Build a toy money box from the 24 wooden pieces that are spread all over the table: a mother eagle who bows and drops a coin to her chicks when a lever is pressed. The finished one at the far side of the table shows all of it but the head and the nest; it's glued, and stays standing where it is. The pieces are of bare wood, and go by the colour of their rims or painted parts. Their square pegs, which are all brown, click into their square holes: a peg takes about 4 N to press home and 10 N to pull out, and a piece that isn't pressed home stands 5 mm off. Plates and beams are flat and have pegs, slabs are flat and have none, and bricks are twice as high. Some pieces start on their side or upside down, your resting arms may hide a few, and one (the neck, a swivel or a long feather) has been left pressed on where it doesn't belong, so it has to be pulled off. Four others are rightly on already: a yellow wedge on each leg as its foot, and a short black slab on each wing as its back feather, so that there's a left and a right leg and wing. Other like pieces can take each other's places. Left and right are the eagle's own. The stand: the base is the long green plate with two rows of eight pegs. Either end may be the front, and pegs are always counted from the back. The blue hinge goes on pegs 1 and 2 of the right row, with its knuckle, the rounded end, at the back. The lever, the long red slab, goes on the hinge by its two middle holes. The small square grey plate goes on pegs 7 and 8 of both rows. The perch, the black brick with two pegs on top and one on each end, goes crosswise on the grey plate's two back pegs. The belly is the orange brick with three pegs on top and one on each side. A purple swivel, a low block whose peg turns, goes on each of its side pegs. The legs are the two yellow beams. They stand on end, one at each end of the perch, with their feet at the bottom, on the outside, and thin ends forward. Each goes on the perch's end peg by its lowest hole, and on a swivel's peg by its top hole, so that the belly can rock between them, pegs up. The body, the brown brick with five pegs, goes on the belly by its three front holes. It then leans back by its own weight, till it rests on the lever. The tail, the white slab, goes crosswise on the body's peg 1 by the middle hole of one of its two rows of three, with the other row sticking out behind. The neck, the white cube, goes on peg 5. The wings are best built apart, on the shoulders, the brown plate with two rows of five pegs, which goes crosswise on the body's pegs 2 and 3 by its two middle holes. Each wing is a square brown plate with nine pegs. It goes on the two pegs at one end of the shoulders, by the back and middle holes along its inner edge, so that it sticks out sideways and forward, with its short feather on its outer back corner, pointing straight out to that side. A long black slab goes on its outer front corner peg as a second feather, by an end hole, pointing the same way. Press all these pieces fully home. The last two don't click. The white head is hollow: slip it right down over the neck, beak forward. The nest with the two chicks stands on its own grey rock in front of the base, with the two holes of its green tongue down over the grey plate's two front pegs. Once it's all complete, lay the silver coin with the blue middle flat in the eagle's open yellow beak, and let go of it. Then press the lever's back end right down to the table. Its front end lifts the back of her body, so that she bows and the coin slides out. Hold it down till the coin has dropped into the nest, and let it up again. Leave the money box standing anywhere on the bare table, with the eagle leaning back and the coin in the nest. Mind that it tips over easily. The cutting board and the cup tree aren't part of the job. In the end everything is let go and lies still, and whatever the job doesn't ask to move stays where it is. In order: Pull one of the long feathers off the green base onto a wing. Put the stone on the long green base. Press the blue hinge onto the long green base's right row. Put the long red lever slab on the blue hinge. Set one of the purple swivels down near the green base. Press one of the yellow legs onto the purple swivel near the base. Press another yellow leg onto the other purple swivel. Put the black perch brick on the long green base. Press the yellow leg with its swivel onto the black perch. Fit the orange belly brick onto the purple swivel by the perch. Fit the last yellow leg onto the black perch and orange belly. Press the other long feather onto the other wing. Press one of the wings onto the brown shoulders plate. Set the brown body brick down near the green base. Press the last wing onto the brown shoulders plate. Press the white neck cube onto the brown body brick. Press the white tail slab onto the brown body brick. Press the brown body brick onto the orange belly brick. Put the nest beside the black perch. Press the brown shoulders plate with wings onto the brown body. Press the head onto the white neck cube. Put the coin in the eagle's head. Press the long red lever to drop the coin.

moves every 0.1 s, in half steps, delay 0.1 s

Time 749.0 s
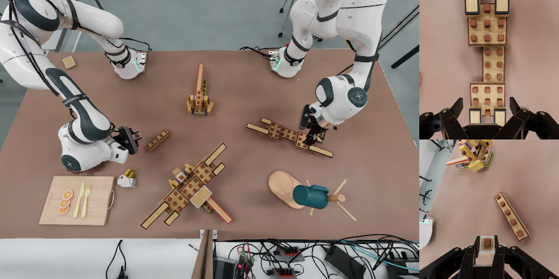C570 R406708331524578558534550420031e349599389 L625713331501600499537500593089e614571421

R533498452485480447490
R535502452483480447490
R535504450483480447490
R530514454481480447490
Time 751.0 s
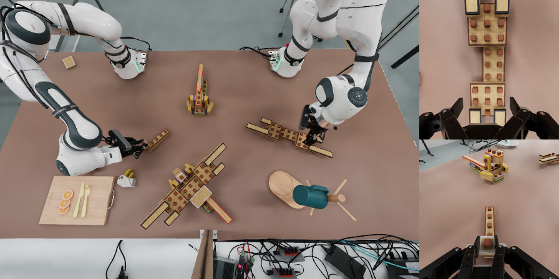C570 R413713322549571551571500430031e337610386 L625713331501600499537500593089e614571421

R500500498
hold
hold
R496500504
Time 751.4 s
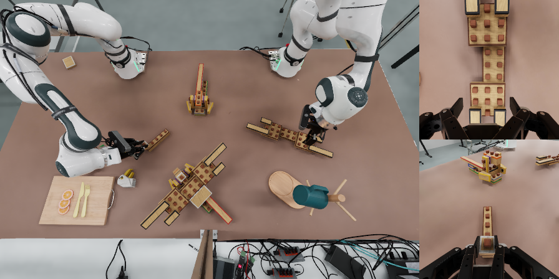C570 R414713321551570550571499429031e336612386 L625713331501600499537500593089e614571421

R494502504
R494502504
R494502504
R496500504
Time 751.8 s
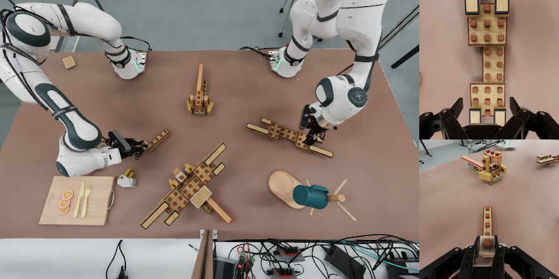C570 R414713321551570550571499430031e336612386 L625713331501600499537500593089e614571421

R496500504
R498500504
R498500504
R496500504
R496500504
R496498502
R496498502
hold
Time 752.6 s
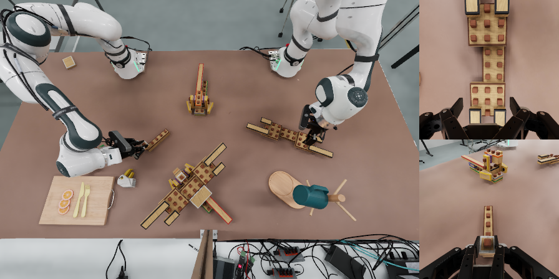C570 R414713321550570551571500430031e336612386 L625713331501600499537500593089e614571421

hold
hold
hold
hold
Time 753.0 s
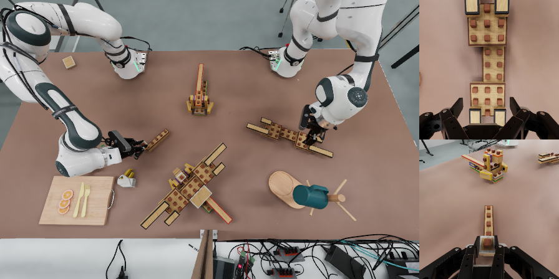C570 R413713321549571551571500430031e336611386 L625713331501600499537500593089e614571421

hold
R504498504
R508496506
R508502506
R508508506
R506510504
R504514500
R504512498
